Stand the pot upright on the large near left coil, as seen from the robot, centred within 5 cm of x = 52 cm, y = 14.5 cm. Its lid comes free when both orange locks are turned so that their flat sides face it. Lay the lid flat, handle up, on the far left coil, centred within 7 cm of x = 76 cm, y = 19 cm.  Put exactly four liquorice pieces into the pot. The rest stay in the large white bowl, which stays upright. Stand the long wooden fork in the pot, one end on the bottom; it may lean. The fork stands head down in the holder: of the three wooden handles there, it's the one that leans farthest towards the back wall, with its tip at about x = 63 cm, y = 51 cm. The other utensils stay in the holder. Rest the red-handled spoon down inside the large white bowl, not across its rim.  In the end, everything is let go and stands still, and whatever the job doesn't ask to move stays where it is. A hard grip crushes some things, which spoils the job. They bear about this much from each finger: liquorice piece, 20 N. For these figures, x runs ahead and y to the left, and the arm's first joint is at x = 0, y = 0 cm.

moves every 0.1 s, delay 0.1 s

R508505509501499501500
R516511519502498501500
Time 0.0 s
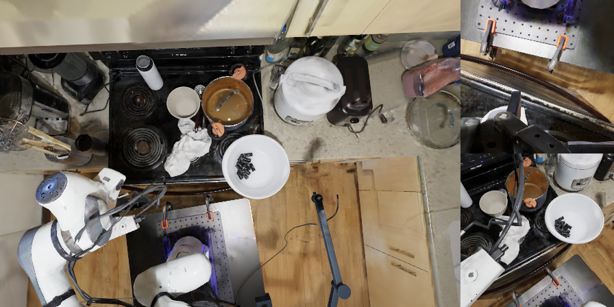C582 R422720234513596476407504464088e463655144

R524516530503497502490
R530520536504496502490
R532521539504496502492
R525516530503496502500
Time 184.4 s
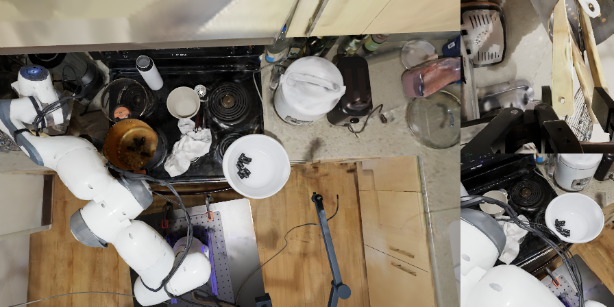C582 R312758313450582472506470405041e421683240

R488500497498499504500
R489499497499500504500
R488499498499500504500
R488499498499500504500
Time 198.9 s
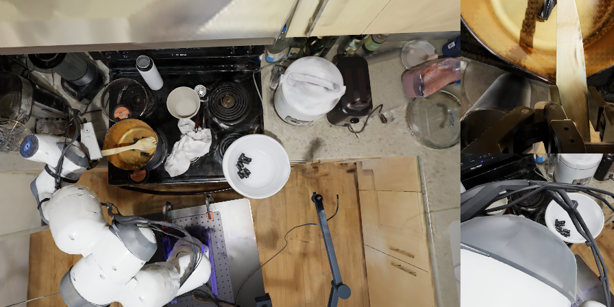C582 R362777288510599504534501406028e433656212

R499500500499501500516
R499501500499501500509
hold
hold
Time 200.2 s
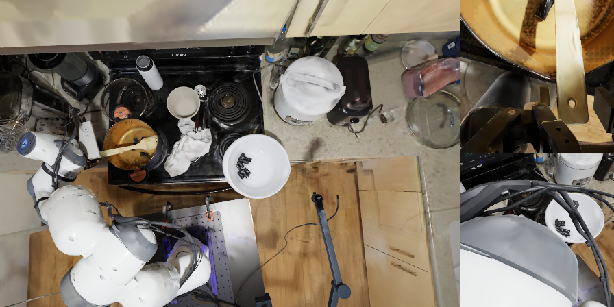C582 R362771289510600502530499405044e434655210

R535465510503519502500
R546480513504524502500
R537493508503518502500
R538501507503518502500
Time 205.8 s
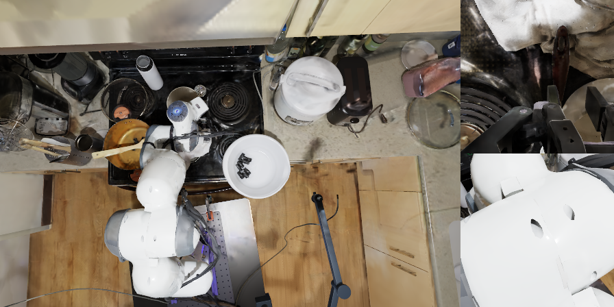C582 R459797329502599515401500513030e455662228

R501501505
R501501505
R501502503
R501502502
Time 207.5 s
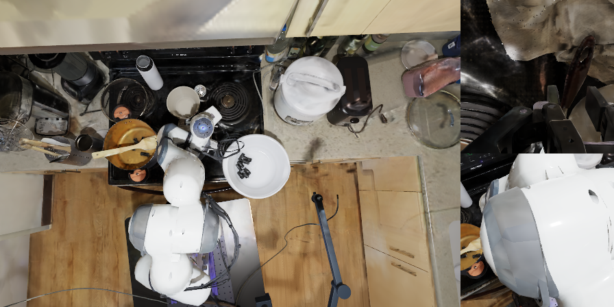C582 R463806329484595528402482506030e468665230

R493508507
R495507508
R496504507
R495503507
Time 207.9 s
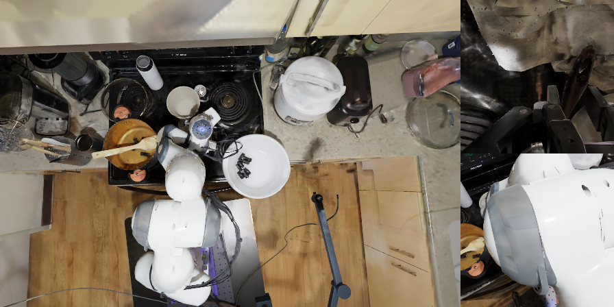C582 R462809329484595528402481506030e468668233

R495504507
R494505508
R495504507
R495502507
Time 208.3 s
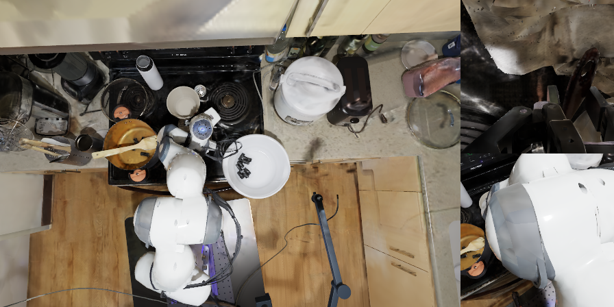C582 R462811330484594528402481506030e469669234

R495499506
R496497505
R496496505
R496496504
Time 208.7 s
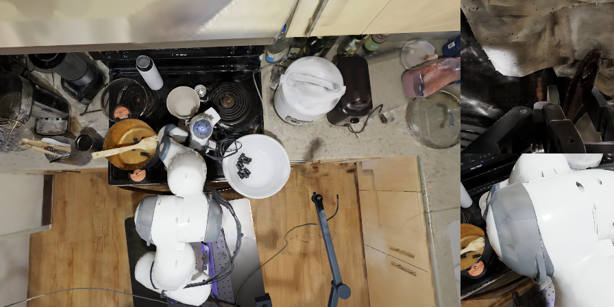C582 R461812330483594529402481506030e469670235

R496497504
R498498502500499501470
R499499501500499501470
R500500500499500501473
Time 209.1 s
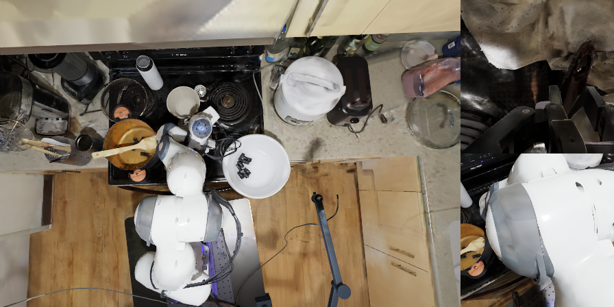C582 R460811331483594530402481505018e469670235

R501500499499500501482
R501500499499500501482
R501500498499500501482
R500500498
hold
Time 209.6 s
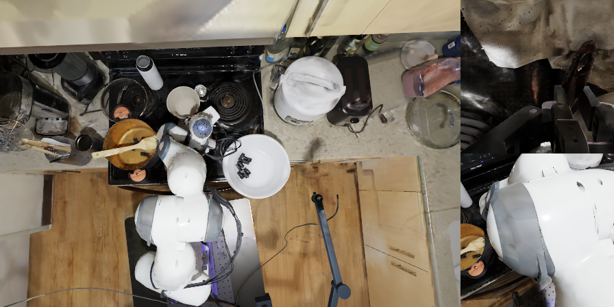C582 R461811332482594530402480505018e469670235

hold
hold
hold
hold
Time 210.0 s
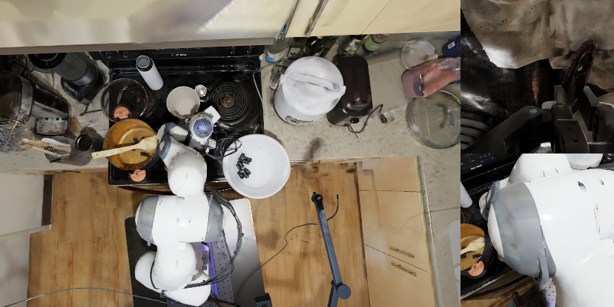C582 R461811331482594529402480505018e470669235

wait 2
R506491498
R512481497
R517466496
R521452495
R518435494
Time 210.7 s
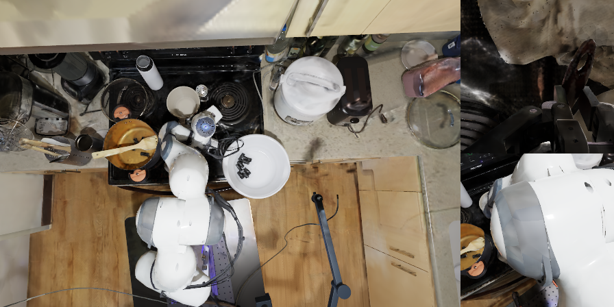C582 R464806331481594528402479505018e470667231

R515424491
R512418487
R512416484
R517421474499503498490
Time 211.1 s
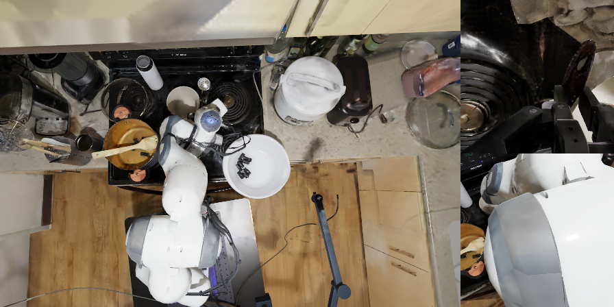C582 R468785332480594528403478503018e466658219

R523426465497505497490
R528444457495508497490
R530460453494509497490
R531473451493510497490
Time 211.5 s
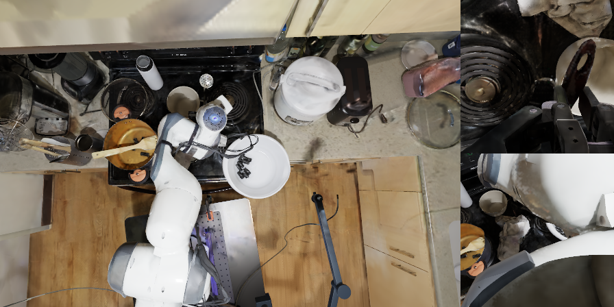C582 R474766324480595526403478507018e461651206

R524485462494508497490
R525491462494509496490
R527494459493510496490
R531495454492511496490
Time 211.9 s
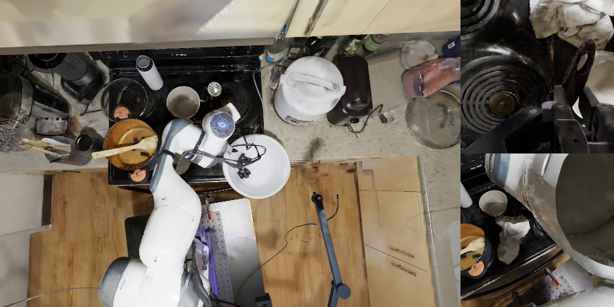C582 R480762315482596521403478515018e459649199

R526495462494509496490
R527494461494509496490
R527494459493510496490
R531493454492511496490
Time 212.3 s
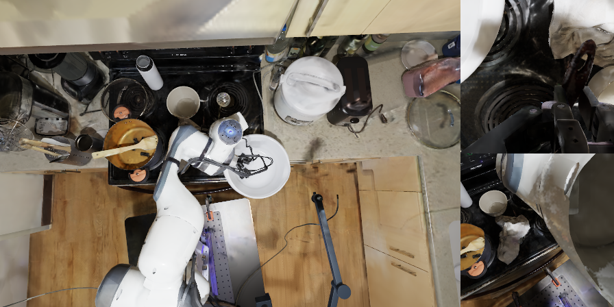C582 R487762305483597516405479523018e457648194

R526494463494509495490
R526493462494509495490
R526494459493510495490
R530494454492511496490
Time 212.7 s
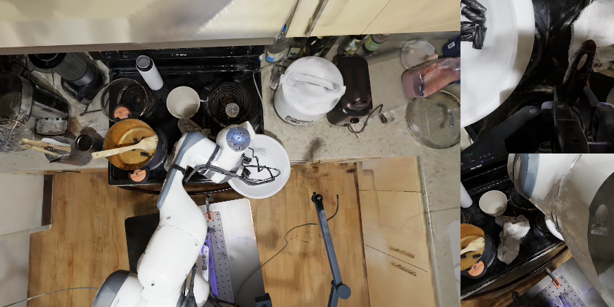C582 R493761295484598511406482530018e456647190

R525494463494509496490
R526494462494509496490
R527494460493509495490
R530494455492511495490
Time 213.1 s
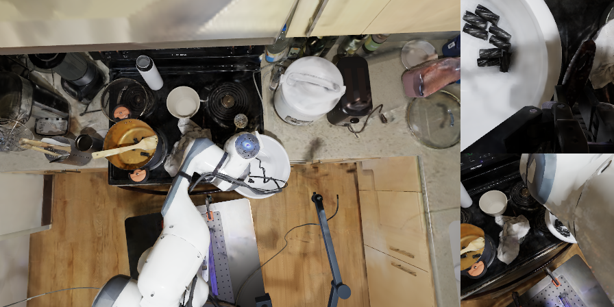C582 R500760285485599505409484538018e455647187

R525495464494509495490
R525494463493509496490
R524495463493509496490
R525495463493509495490
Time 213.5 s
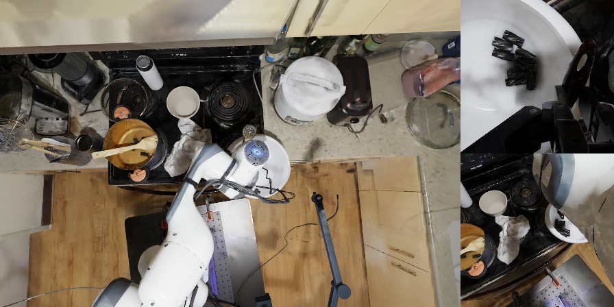C582 R506760276485599500411487545018e455646184

R524495466494509495490
R518495473495507495490
R515496477496506496490
R514496479496506496490
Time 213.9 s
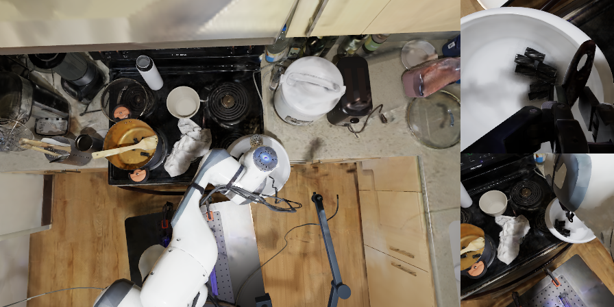C582 R511759269485599496414489550018e454646183

R514496480496505495490
R513496481497505495490
R512496483497505495490
R512496483497505495490
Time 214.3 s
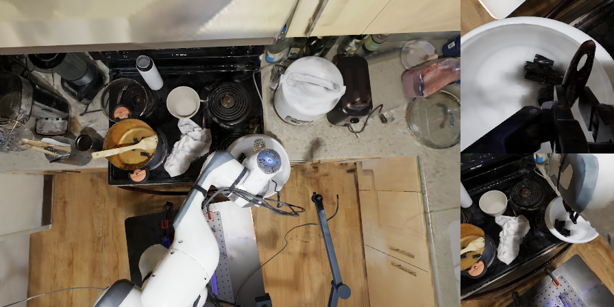C582 R513759266485599494415491552018e454646183

R512496483497505495490
R511496484497504496490
R509497486498504496490
R508497489498503496490
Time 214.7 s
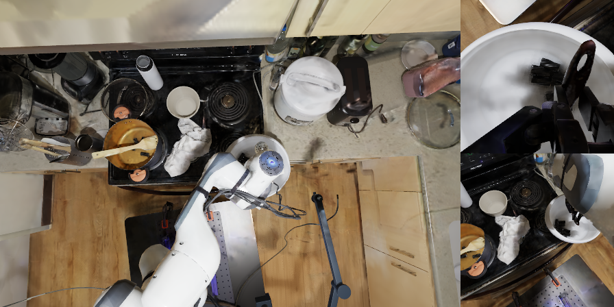C582 R515759264485599493416491554018e454646182

R507497490498503495490
R507497491498503495490
R507497491498503495490
R506497491499503496490
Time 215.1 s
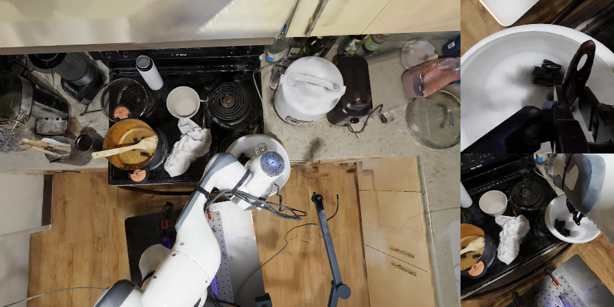C582 R516759263486599492416493554018e454646182

R505497493499502496490
R503498495
R501499498
hold
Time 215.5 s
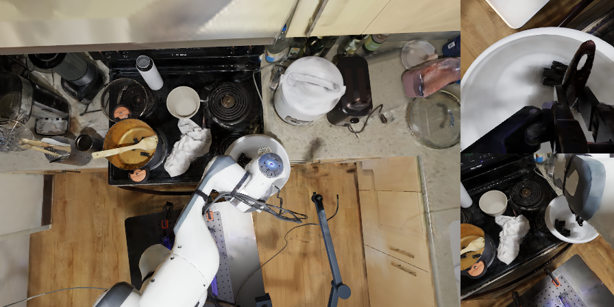C582 R517757261489599491417496556018e453646181

R500501502
R500502503
R500502504
R501501503
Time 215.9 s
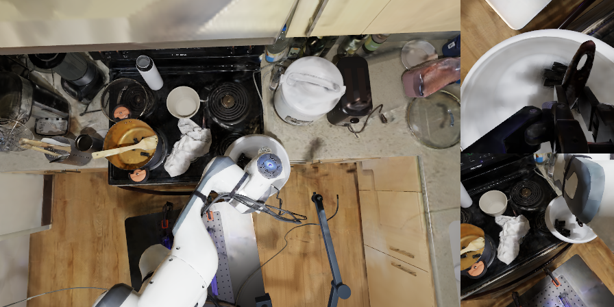C582 R516757260489599491417496556018e453646180

R501501503
R502501502
R501501502
R501502501
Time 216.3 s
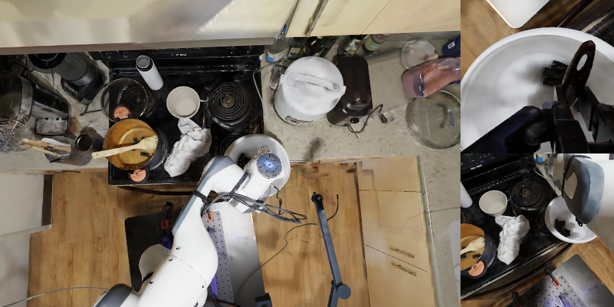C582 R517757261490599491417496556018e453646180

hold
hold
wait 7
R501512501
R501525501
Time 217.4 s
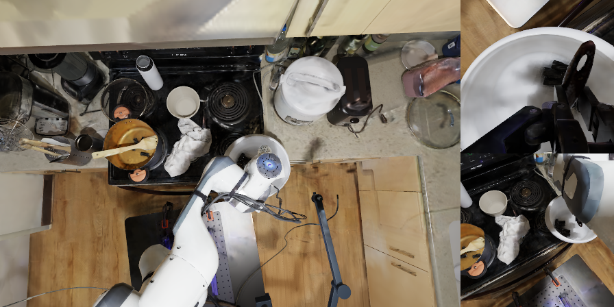C582 R517758261490599492417496556018e454646181

R500539500
R499548499
R498546498
R498545498
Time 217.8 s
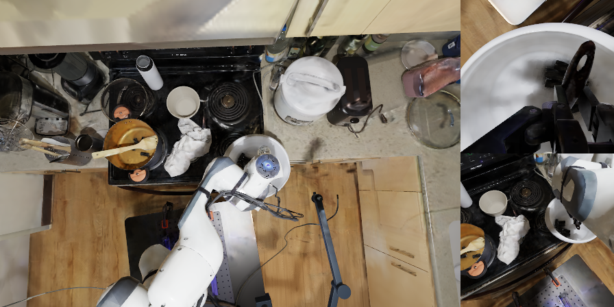C582 R517770261490599492417496556018e457647185

R499540499
R499536499
R500529499
R500524498
